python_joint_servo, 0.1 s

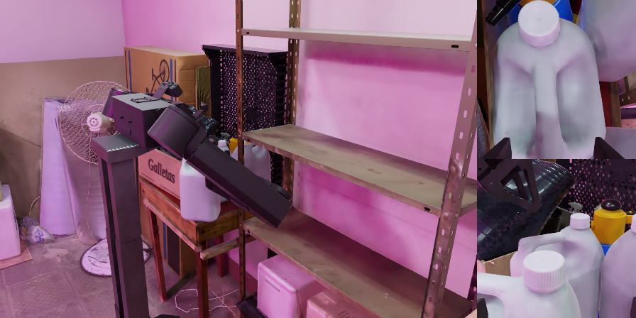R joints -44 28 94 -128 -37 -41 7, 301 75 318, 53 84 0, 84 -53 1, 82. L joints 63 -67 -75 139 73 69 -55, 375 280 331, 61 -3 -79, -4 -100 1, 47. Camera -502 -1208 848, 55 76 -34, 81 -59 0
right.servo_j([-0.768, 0.497, 1.645, -2.234, -0.648, -0.720, 0.116])
right.gripper.move(0.082)
left.servo_j([1.104, -1.162, -1.306, 2.426, 1.278, 1.196, -0.966])
left.gripper.move(0.047)

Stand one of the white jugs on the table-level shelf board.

right.servo_j([-0.714, 0.390, 1.682, -2.206, -0.524, -0.874, 0.201])
right.gripper.move(0.072)
